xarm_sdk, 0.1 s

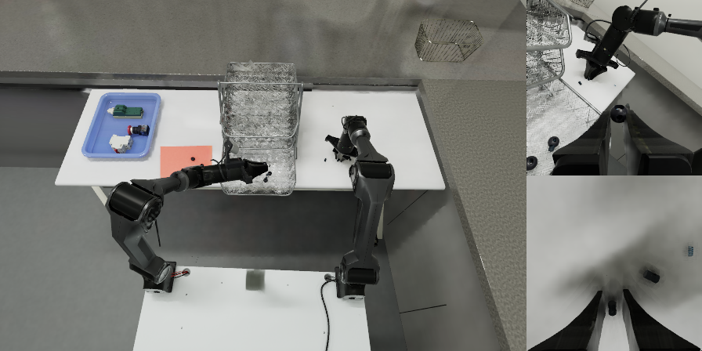R 455 -316 13, 4 -2 -100, -59 -81 0, 16. L 306 -18 179, 29 -94 -20, -75 -35 56, 14. Camera -161 -27 978, 48 1 -88, 3 -100 0
right.set_servo_cartesian([454.6, -316.2, 13.3, -179.8, -2.6, -36.0])
right.set_gripper_position(132)
left.set_servo_cartesian([305.7, -17.8, 179.2, 109.3, -53.4, 1.6])
left.set_gripper_position(120)

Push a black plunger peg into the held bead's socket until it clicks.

right.set_servo_cartesian([454.6, -315.4, 11.5, -179.8, -2.6, -35.9])
left.set_servo_cartesian([305.7, -17.8, 179.2, 109.4, -53.5, 1.4])
left.set_gripper_position(0)
